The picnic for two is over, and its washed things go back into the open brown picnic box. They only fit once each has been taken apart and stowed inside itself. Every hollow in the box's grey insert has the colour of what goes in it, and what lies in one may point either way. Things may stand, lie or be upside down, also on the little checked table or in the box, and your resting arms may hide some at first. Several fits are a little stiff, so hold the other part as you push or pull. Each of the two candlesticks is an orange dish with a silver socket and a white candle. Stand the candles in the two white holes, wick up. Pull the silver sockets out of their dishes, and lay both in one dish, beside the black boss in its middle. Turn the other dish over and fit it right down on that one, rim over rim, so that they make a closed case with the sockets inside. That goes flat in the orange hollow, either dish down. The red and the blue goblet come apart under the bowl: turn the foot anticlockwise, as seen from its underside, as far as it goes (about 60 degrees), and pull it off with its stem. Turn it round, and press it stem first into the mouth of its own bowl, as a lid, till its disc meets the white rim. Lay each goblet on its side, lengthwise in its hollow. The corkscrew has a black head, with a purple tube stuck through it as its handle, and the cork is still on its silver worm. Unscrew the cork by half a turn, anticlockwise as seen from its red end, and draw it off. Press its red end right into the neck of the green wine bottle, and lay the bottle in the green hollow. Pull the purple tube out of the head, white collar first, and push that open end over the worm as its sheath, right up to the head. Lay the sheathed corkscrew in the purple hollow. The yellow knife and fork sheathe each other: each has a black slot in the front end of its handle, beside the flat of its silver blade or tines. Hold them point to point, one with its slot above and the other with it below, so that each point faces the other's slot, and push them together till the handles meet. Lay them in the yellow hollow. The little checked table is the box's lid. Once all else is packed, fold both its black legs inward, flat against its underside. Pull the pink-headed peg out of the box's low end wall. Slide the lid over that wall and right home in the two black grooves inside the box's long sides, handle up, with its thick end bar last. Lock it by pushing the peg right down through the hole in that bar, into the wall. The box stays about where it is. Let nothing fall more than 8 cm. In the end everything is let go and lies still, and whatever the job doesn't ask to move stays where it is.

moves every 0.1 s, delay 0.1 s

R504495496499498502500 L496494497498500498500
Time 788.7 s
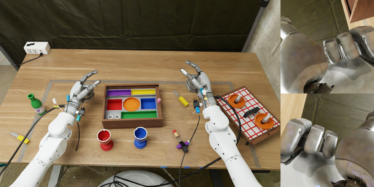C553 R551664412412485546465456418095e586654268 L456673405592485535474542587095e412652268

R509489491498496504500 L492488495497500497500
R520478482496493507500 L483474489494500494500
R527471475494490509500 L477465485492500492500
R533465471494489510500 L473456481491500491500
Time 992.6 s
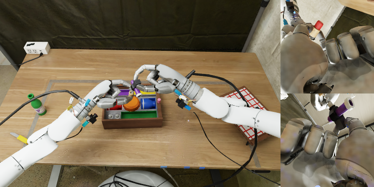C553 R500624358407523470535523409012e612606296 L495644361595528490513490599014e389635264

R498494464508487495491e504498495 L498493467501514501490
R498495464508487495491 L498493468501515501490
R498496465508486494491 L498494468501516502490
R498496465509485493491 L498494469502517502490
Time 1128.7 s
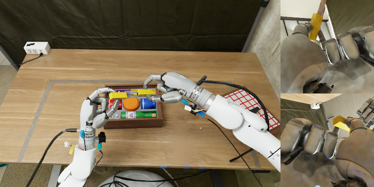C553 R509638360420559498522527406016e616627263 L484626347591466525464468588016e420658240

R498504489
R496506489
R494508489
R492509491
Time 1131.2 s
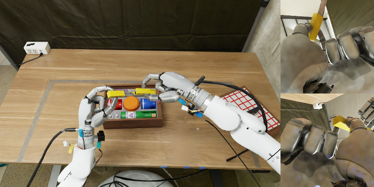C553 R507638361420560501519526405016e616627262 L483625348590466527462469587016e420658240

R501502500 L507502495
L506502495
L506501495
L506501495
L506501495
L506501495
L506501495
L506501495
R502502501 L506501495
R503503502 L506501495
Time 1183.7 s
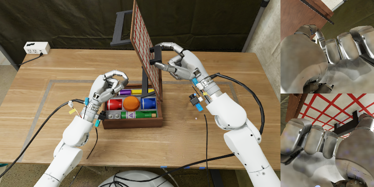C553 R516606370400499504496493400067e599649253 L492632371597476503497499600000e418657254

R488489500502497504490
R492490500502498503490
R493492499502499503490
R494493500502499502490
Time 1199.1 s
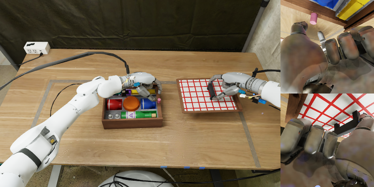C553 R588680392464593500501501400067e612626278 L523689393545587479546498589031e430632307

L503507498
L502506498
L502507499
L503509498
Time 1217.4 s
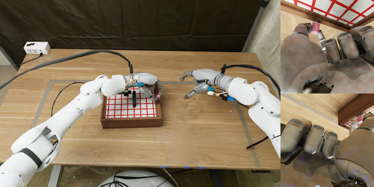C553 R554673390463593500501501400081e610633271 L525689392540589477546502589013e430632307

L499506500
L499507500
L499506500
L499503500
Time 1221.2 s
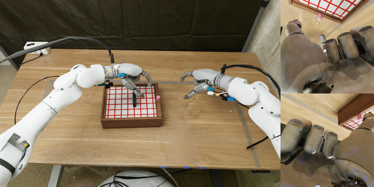C553 R554673390463593500501501400081e610633271 L508669387540589477546502589057e411631300

hold
hold
hold
hold
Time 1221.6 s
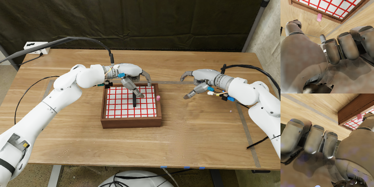C553 R554673390463593500501501400081e610633271 L507669387540589477546502589057e411631300

hold
hold
hold
hold
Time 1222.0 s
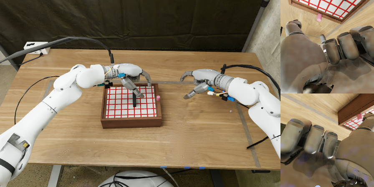C553 R554673390463593500501501400081e610633271 L507669387540589477546502589057e411631300

hold
hold
hold
hold
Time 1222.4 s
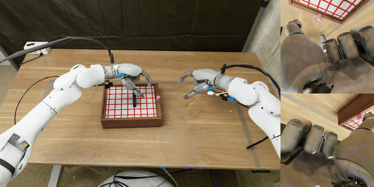C553 R554673390463593500501501400081e610633271 L507669387540589477546502589057e411631300

done
